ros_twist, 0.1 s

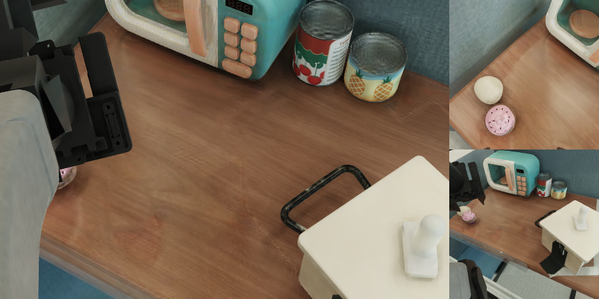R 210 173 104, 52 36 -77, 66 -74 10, 74. Camera -14 -110 609, 49 26 -83, 48 -88 0

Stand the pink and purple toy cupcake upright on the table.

twist: {linear: {x: -0.002, y: 0.001, z: -0.008}, angular: {x: 0.03, y: 0.01, z: -0.03}}
gripper: {position: 0.073}
